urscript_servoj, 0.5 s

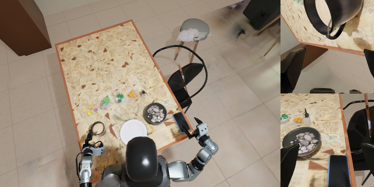R joints -9 -21 -57 -34 6 54 80, 243 -268 199, 86 42 -29, 42 -91 -7, 82. L joints 42 41 39 -42 46 -5 -38, 180 313 124, 75 17 -64, -66 21 -72, 82. Camera 17 18 1082, 43 -1 -90, -3 -100 0
servoj([-0.1516, -0.3636, -0.9990, -0.6014, 0.0961, 0.9388, 1.4020]) # right
rq_move(0) # right
servoj([0.7406, 0.7150, 0.6869, -0.7399, 0.8052, -0.0863, -0.6625]) # left
rq_move(0) # left

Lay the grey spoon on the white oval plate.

servoj([0.7373, 0.5897, 0.5356, -0.8640, 1.1606, -0.0073, -0.6294]) # left
